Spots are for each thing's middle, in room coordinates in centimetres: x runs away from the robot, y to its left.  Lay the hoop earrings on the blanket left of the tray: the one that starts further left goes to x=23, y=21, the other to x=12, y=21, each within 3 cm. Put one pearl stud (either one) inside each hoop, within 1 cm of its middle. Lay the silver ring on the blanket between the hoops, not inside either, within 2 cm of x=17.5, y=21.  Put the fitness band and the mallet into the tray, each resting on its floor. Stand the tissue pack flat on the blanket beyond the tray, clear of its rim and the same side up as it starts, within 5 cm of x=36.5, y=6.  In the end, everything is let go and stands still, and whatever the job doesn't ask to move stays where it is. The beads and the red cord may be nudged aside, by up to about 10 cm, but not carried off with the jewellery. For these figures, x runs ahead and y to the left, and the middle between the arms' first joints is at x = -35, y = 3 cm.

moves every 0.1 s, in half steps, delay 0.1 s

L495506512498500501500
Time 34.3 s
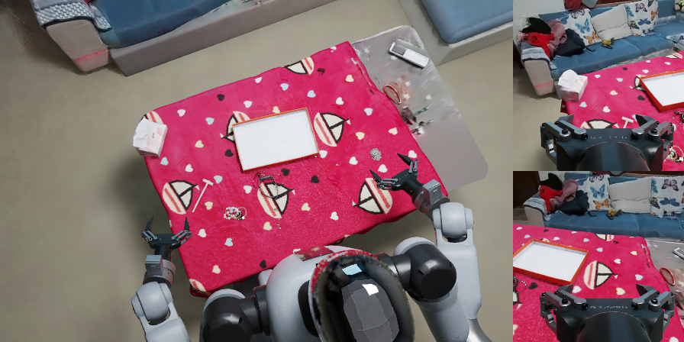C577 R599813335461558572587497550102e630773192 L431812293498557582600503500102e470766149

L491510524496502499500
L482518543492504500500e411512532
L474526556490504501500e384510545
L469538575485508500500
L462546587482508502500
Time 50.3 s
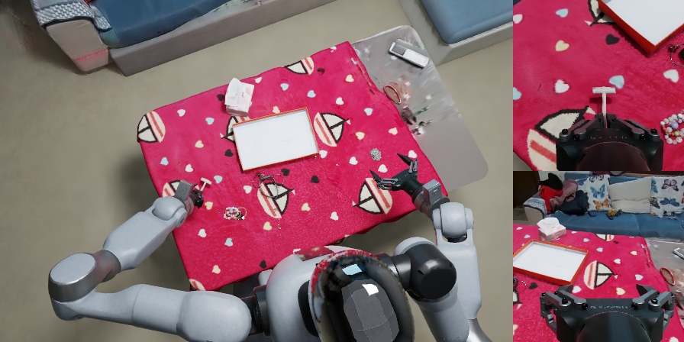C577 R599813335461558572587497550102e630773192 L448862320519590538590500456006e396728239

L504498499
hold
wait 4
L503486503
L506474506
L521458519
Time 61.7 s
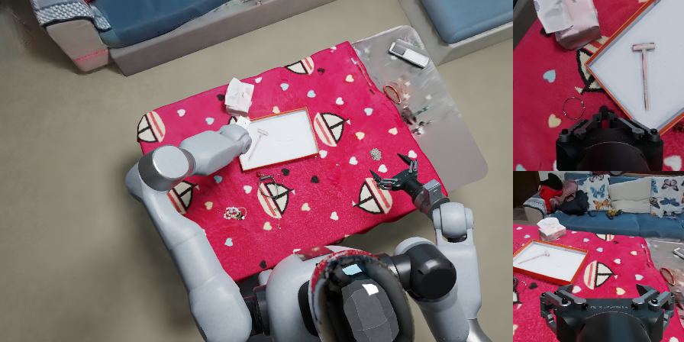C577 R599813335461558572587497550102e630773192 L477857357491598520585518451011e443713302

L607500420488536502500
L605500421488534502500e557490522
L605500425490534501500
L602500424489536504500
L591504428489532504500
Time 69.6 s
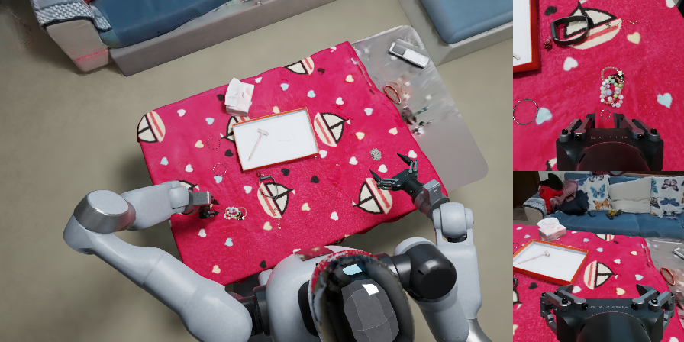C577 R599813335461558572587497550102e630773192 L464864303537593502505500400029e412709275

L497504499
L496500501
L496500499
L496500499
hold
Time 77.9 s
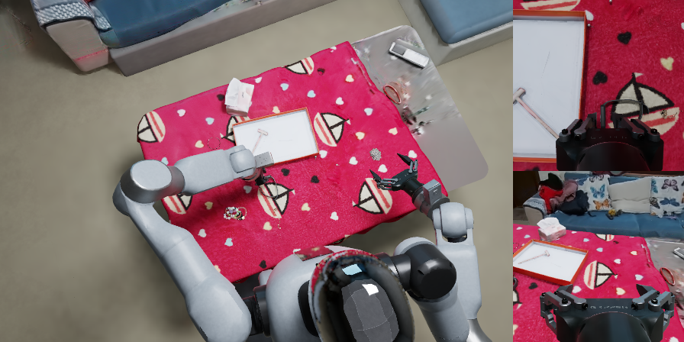C577 R599813335461558572587497550102e630773192 L508859332530595507526499403026e431722295

hold
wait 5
L502508499
L503518501500504500500
L502530499
L500536500500504500500
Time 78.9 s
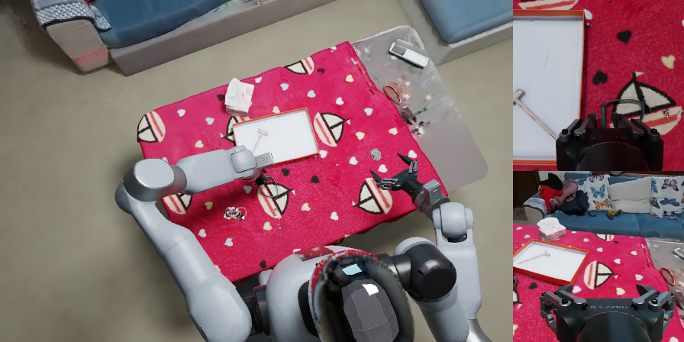C577 R599813335461558572587497550102e630773192 L509861332530595507524500403026e432722296

L500530500e521508514
L500522500e521502512
L497510505
L497504503
hold
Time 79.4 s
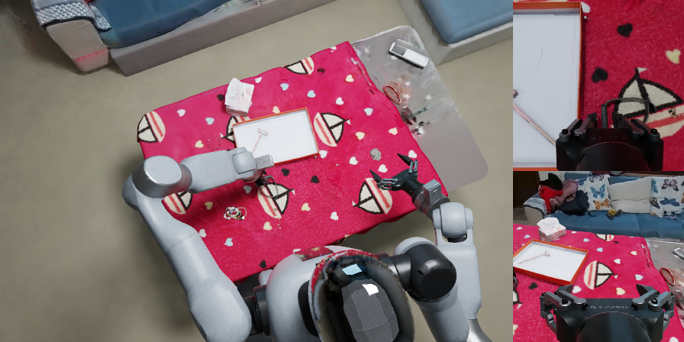C577 R599813335461558572587497550102e630773192 L509867333530595507522500403026e436725298

hold
hold
L499502498498500501474
L500502500500500500474
L500500500500500500485
L500500500500500500491
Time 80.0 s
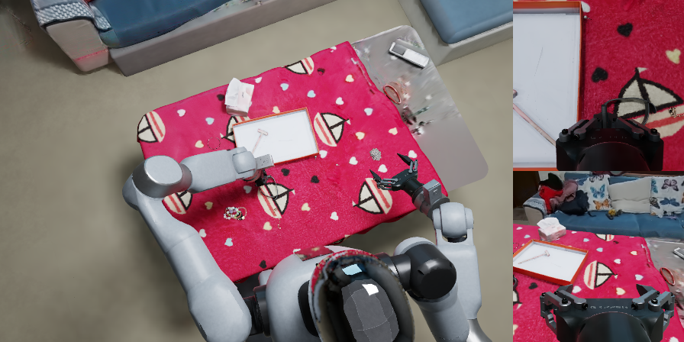C577 R599813335461558572587497550102e630773192 L509867333530595507522500403009e436724298

L500500500500500500491
L500500500500500500491
L500482500
L500464500
L501450502
L502444499
L502466499
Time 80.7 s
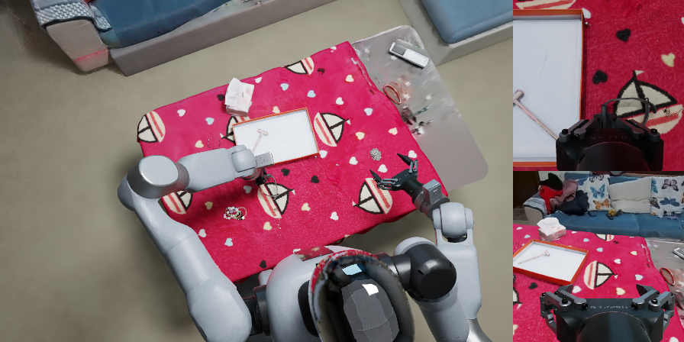C577 R599813335461558572587497550102e630773192 L508860333530595507522500403009e434720297

L502488499e505486503
Le508492504
hold
hold
hold
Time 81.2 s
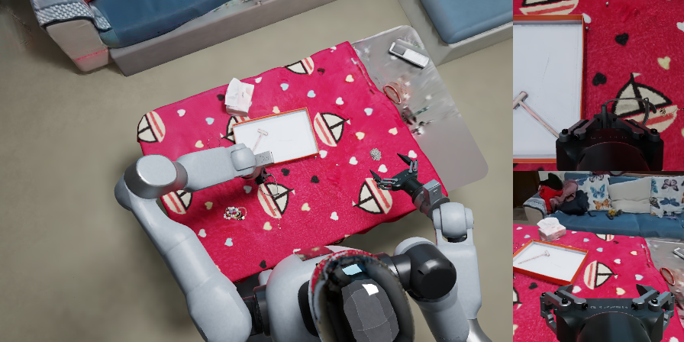C577 R599813335461558572587497550102e630773192 L508857332530595507523500403009e434717297

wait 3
L504494511
L507486523500498500492
L513486548501494502492
L519488567501492502491
L529494594502488499491
L530500608500486500491
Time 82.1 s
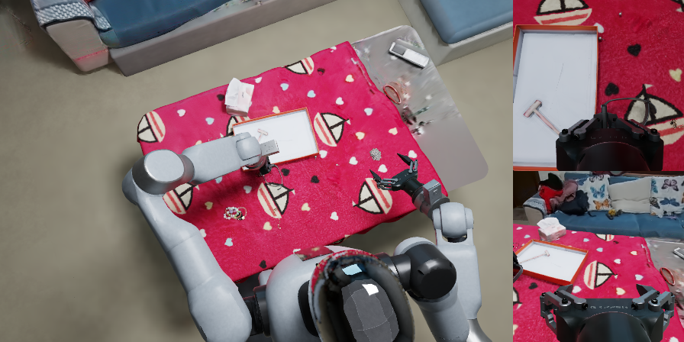C577 R599813335461558572587497550102e630773192 L513854343529595508526500404009e440717300

L531502620500484500492
L530500631503484501492
L527516619503484501491
L523530606503486501491e562570518
L509544570501490502491e545572509
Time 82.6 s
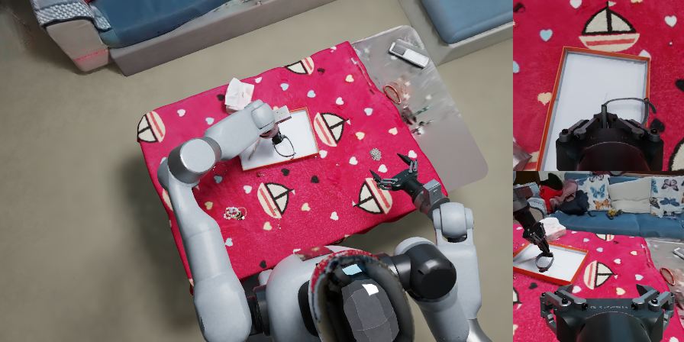C577 R599813335461558572587497550102e630773192 L523857370528595511537499407009e456726308

L502548546502490499491
L497538524
L498524513
L498510507
L496504501
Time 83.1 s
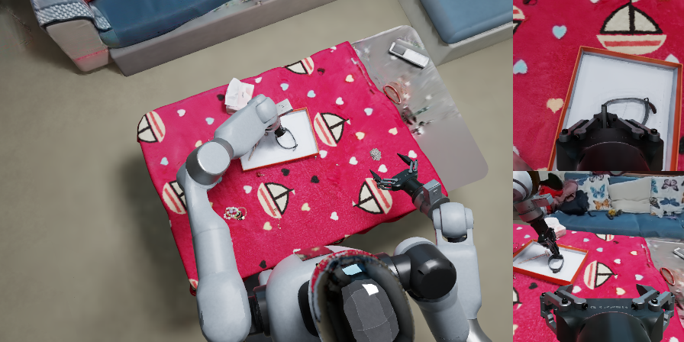C577 R599813335461558572587497550102e630773192 L524865378528595513542500409009e463738309

L496502499
L496502499
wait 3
L498502501500500500514
L498500501500500500511
L503488497500500500508
L506474494
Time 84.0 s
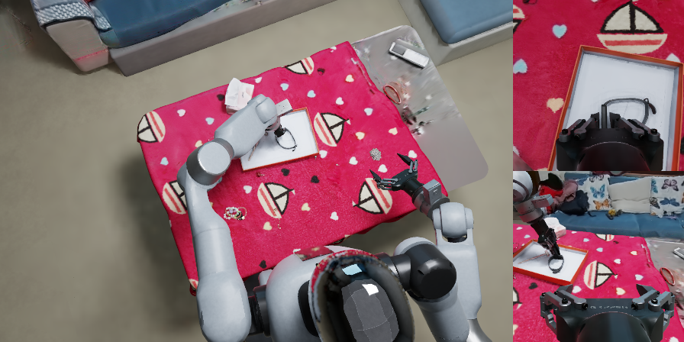C577 R599813335461558572587497550102e630773192 L524865378528595513541500409018e463738309

L530462482501504497500
L550458472500506494500
L578472448501510491500e482496495
L592484438503512489500e484510495
L609494420500516485500
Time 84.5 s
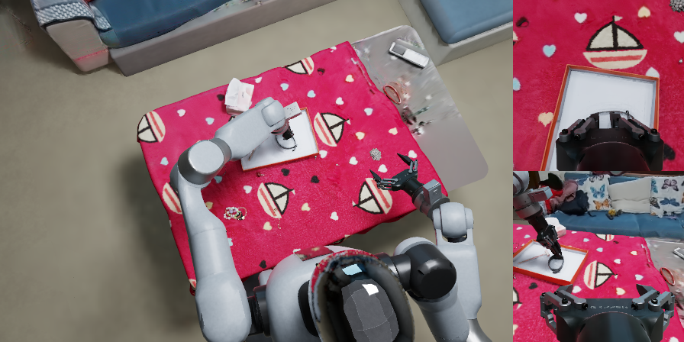C577 R599813335461558572587497550102e630773192 L534858372532594514537501407018e460734308

L610496422502516487500
L612498423504516486500
L617498419502516485500
L603506428502514487500e518544497
L592510438503512489500e517550495
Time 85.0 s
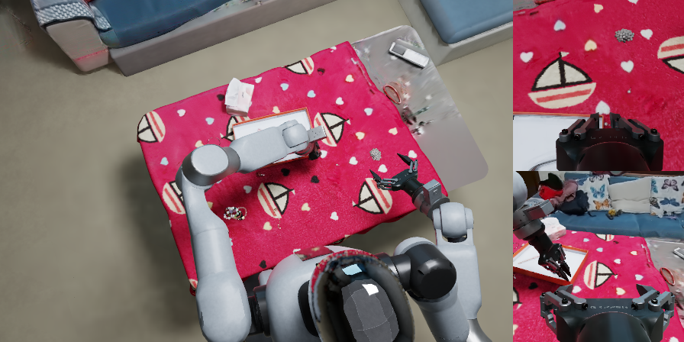C577 R599813335461558572587497550102e630773192 L561858354544589511525500403018e462739308

L565524453501510491500
L549530468502508493500
L524526488
L511520495
L505508503e500518494
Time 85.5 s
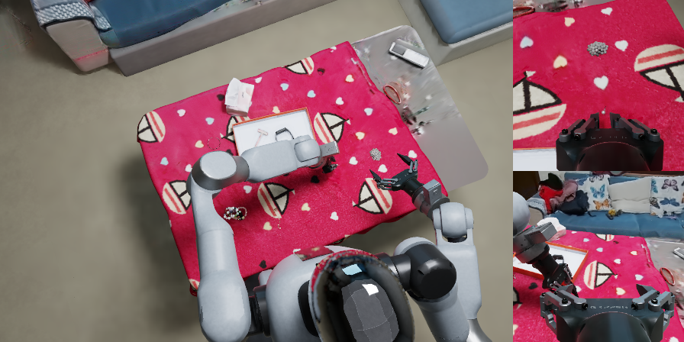C577 R599813335461558572587497550102e630773192 L574864344550586509518500402018e466748307

Le496514495
hold
L499498503
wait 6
L503506501
L504512501
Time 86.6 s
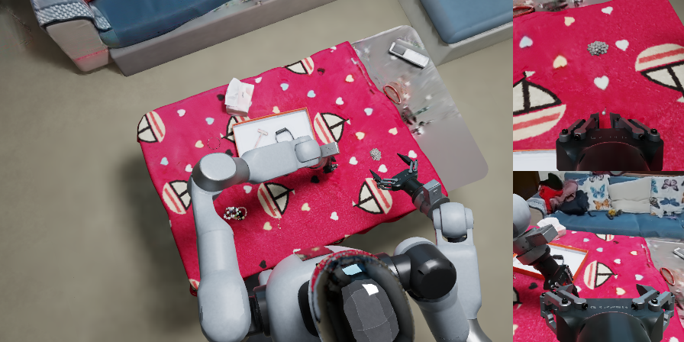C577 R599813335461558572587497550102e630773192 L574864345550586509519500402018e467750306

L508520500
L511526496
L508524500
L506516500
L506506500
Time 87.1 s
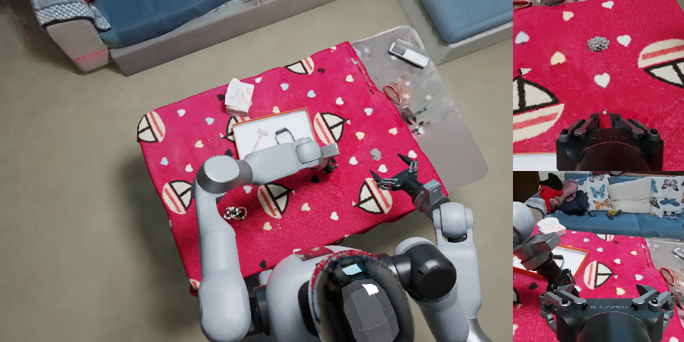C577 R599813335461558572587497550102e630773192 L575869345550586510518500402018e469754305

L504502499
L503502497
L503502497
L503502497
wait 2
L504502499500502500494
L504504501500502500494
L503504501500500500490
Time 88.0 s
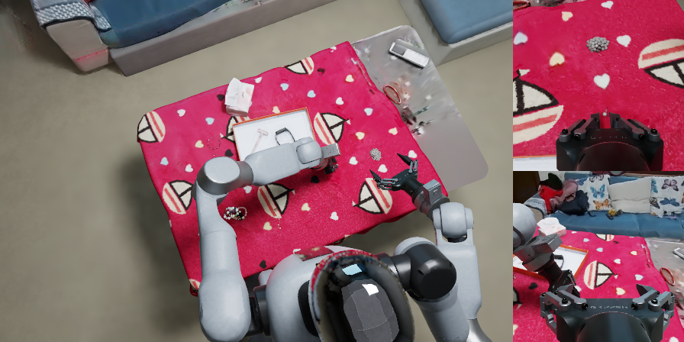C577 R599813335461558572587497550102e630773192 L576870345550586509518500402017e469756305

L500502500500500500492
L498502501500500500494
L498502501500500500495
L498488501500500500495
L498474501500500500495
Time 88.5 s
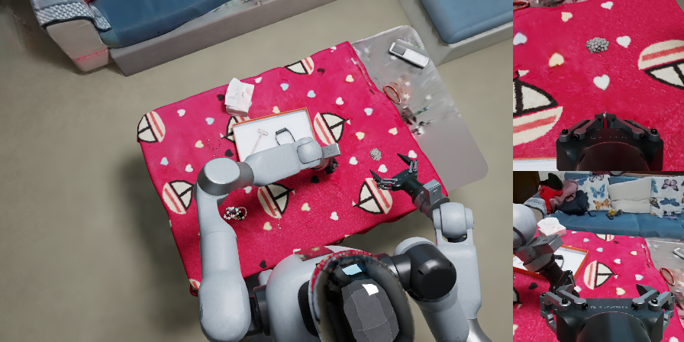C577 R599813335461558572587497550102e630773192 L576870345550586509518500402006e469756304

L501460502500500500504
L501458502
L502474499
L500490500
hold
